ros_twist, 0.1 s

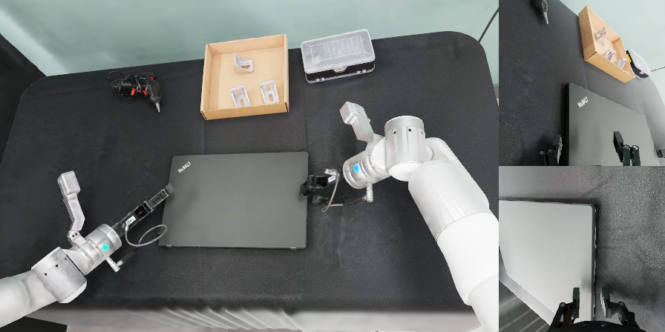R 474 -152 32, 4 65 -76, -3 -76 -65, 27. L 484 165 49, 77 -47 -43, -3 -70 71, 69. Camera 136 -222 873, 43 21 -88, 4 -98 -21

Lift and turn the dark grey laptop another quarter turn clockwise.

right_twist: {linear: {x: 0.002, y: 0.040, z: -0.036}, angular: {x: 0.00, y: 0.00, z: 0.00}}
right_gripper: {position: 0.027}
left_twist: {linear: {x: -0.005, y: -0.036, z: -0.030}, angular: {x: 0.00, y: 0.00, z: 0.00}}
left_gripper: {position: 0.070}
